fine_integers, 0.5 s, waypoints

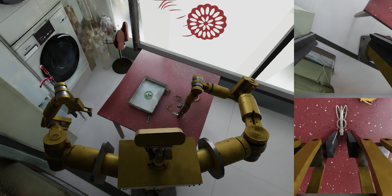R 360 -220 16, 4 11 -99, 91 -41 -1, 18. L 346 485 91, -2 -1 -100, 1 -100 1, 91. Camera -160 41 1217, 49 -1 -87, -4 -100 -1
35955,-22032,1567,-25812,-16634,-1398,1833,34598,48533,9053,31347,219,-323,9100

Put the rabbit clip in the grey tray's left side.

36104,-22037,1605,-25781,-16688,-1469,0,34609,48530,9064,31346,220,-317,9100
